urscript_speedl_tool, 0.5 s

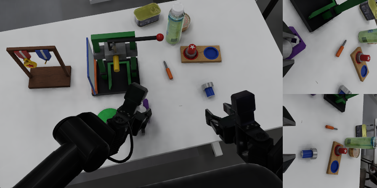R 227 783 279, -25 65 72, 94 0 33, 52. L -1 840 305, 34 73 60, 87 0 -50, 39. Camera 900, 0 92 39, 100 0 0

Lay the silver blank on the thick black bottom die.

speedl(in_tool([0.000, 0.000, 0.000, 0.00, 0.00, 0.00]), a=5) # right
rq_move(130) # right
speedl(in_tool([-0.001, -0.001, -0.001, 0.00, 0.00, 0.00]), a=5) # left
rq_move(126) # left
